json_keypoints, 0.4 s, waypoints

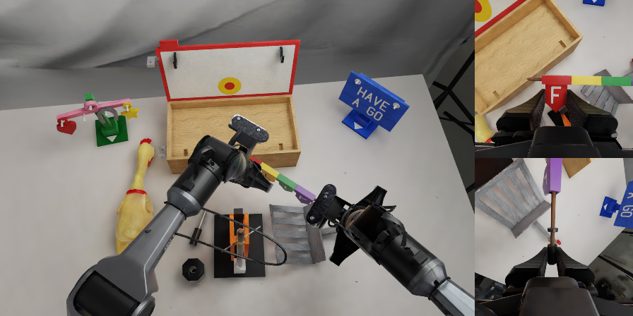R 275 -220 164, 29 -19 -94, 72 -61 35, 14. L 416 -14 159, 29 -26 -92, -65 -76 1, 36. Camera 94 30 899, 43 -4 -90, -9 -100 0
{"right": {"points": [239.7, -197.6, 276.2, 262.6, -209.8, 157.7, 287.3, -230.8, 169.7]}, "left": {"points": [381.0, 18.2, 269.7, 398.2, -34.7, 159.7, 434.4, 7.6, 159.1]}}

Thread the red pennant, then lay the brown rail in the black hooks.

{"right": {"points": [239.6, -197.9, 275.9, 267.7, -214.6, 160.0, 282.0, -226.7, 167.0]}, "left": {"points": [369.0, 5.6, 274.7, 388.4, -47.3, 165.6, 422.4, -8.0, 165.0]}}
